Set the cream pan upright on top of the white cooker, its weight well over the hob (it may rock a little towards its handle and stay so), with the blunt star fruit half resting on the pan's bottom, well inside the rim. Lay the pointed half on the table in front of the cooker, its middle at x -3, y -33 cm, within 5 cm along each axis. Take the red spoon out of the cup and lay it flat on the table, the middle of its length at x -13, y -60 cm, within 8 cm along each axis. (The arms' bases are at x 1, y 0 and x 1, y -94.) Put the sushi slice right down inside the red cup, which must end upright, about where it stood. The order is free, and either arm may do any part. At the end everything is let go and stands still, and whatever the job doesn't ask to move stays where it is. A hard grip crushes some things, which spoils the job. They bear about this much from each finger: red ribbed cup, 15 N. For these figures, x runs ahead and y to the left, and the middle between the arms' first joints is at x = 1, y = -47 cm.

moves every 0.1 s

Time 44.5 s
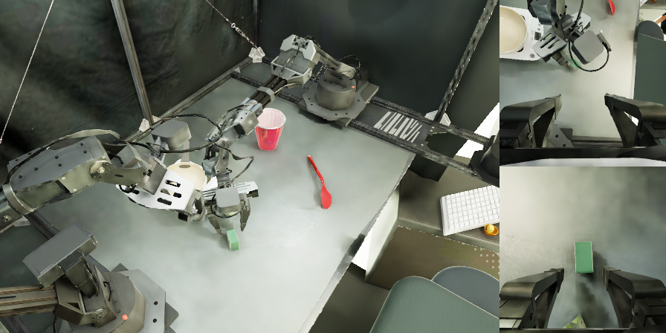C546 R490682367512588454597499524045 L473631345540587529415524548055

R501492487497499502500
R501492487496499502500
R502490490497499502500
R502487490497499502500
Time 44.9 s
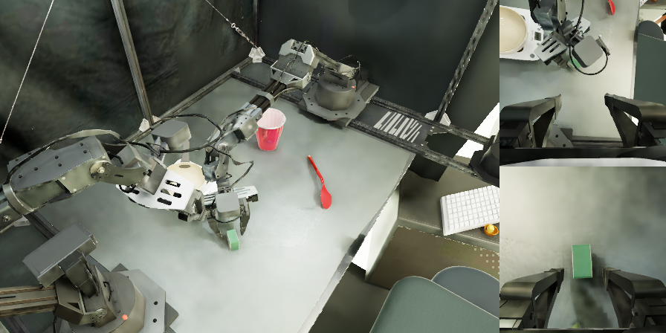C546 R489684366512588454597499524045 L473631345540587529415524548055

R502486491497499502500
R502486492497499501500
R502485492497499502500
R502485493497499501500
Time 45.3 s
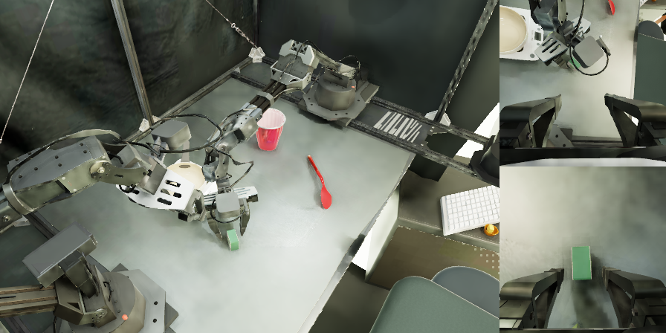C546 R490684365512588454597499524045 L473631345540587529415524548055

R502486493497499501500
R501488495
R500490497
R499491498
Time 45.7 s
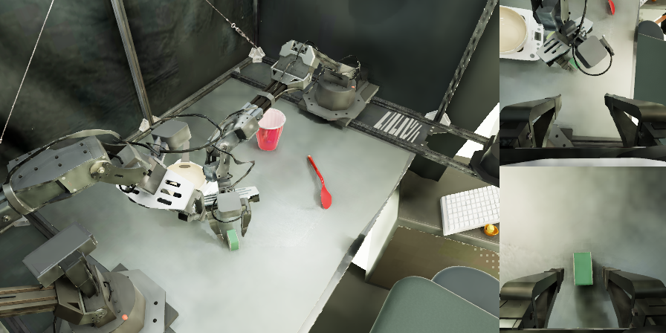C546 R490683364512587453597500524045 L473631345540587529415524548055

R499493499
R499494499
R499495499
R499497500
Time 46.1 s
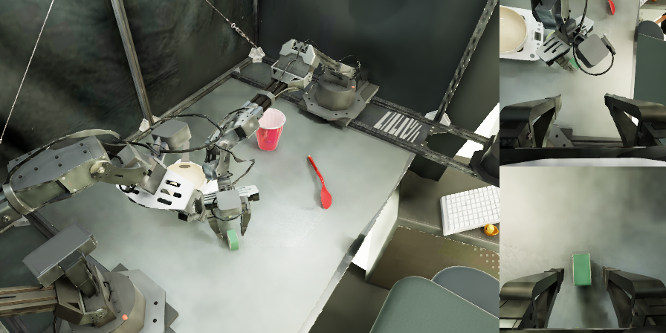C546 R490681364512587452597501524045 L473631345540587529415524548055

hold
hold
hold
hold
hold
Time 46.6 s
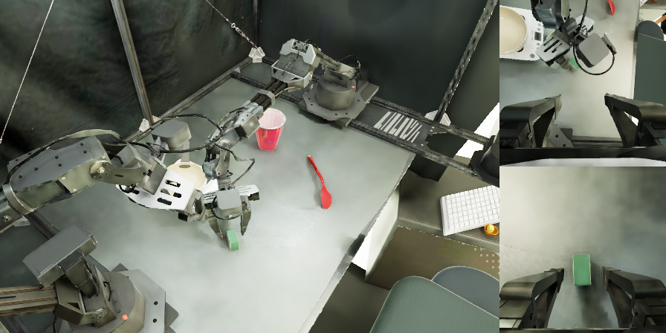C546 R490681364512587452597501525045 L473631345540587529415524548055

R500500500500500500461
R500501501500500500461
R500500500500500500476
R501501500500500500488
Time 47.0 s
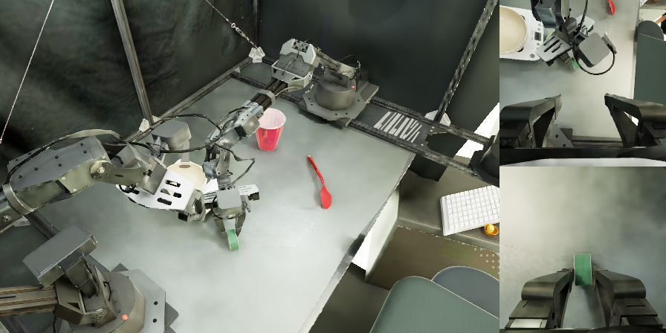C546 R490680364512587452597501525020 L473631345540587529415524548055

R500502501501501500488
R500502500501501500488
hold
hold
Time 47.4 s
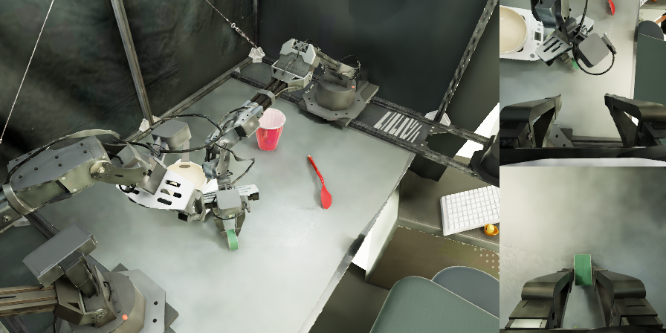C546 R490681364511587452597501524019 L473631345540587529415524548055

hold
R500502501
hold
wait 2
R500484500
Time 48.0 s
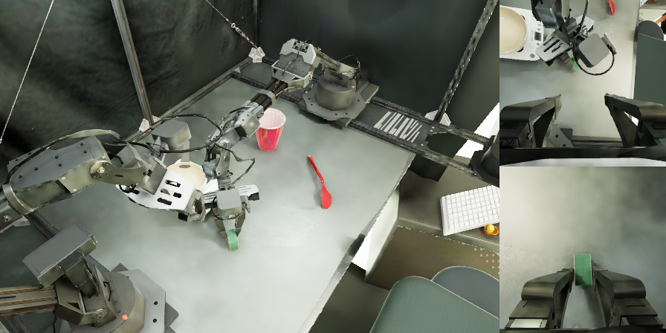C546 R490680364511587452597501524019 L473631345540587529415524548055

R500467501
R504455515503499502490
R507448529506499503490
R509460537507500503490
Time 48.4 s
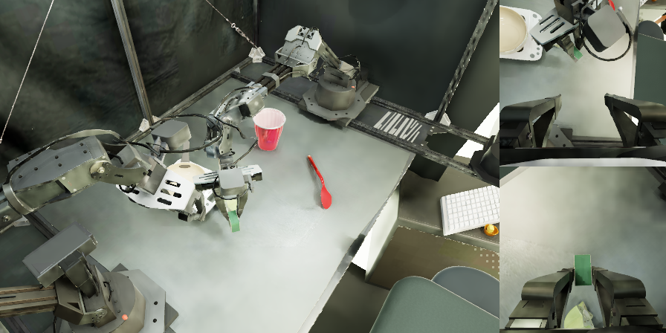C546 R492666370510590456597501525019 L473631345540587529415524548055

R510475540507500502490
R509486541507501501490
R504492528504501501490
R503496530504501501490
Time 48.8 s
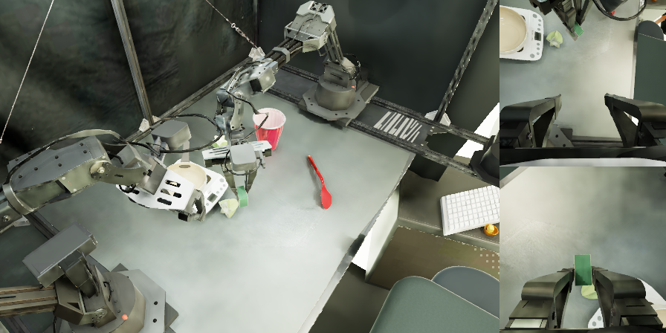C546 R496659381508592462597501525019 L473631345540587529415524548055

R504497536506501501490
R505493542506501501490
R501497530505501501490
R502498531505501501490
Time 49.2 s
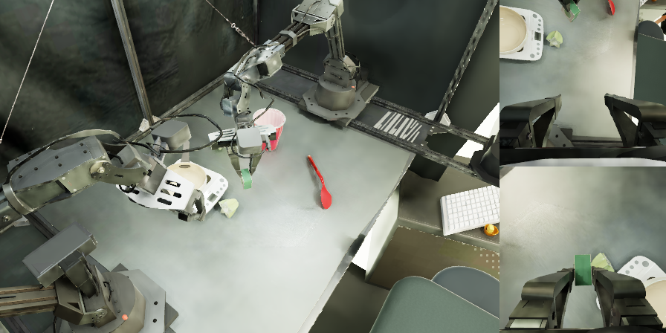C546 R498655391506594467597502524019 L473631345540587529415524548055

R505500536506501500490
R507496543507501500490
R503500531505501500490
R503500531505500500490
